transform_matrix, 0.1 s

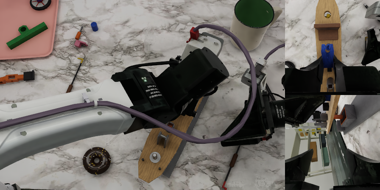R 173 -143 109, -7 98 -21, 14 -20 -97, 87. L 263 -58 128, 61 -32 -72, -45 -89 1, 19. Camera 1 -1 697, 41 6 -91, 4 -100 -5
right matrix: 0.988 0.138 -0.074 0.173 0.100 -0.195 0.976 -0.143 0.120 -0.971 -0.207 0.109; gripper: 0.087
left matrix: 0.650 -0.447 0.615 0.263 -0.313 -0.894 -0.319 -0.058 0.693 0.015 -0.721 0.128; gripper: 0.019

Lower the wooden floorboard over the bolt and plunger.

right matrix: 0.988 0.138 -0.074 0.173 0.100 -0.196 0.976 -0.143 0.120 -0.971 -0.207 0.109
left matrix: 0.644 -0.445 0.622 0.265 -0.304 -0.895 -0.326 -0.060 0.702 0.021 -0.712 0.132; gripper: 0.005
